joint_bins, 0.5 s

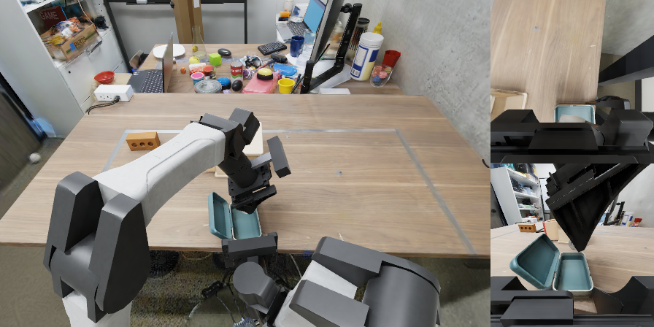R joints 58 120 34 72 49 9, 319 31 9, 98 15 -15, 15 -99 1, 70. L joints -26 116 102 -59 22 53, 374 30 97, 7 -46 -89, -99 -13 -1, 46. Camera 13 24 621, 69 2 -73, 2 -100 -1

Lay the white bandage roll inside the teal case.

128 128 128 128 128 128 102 128 133 100 161 128 128 138
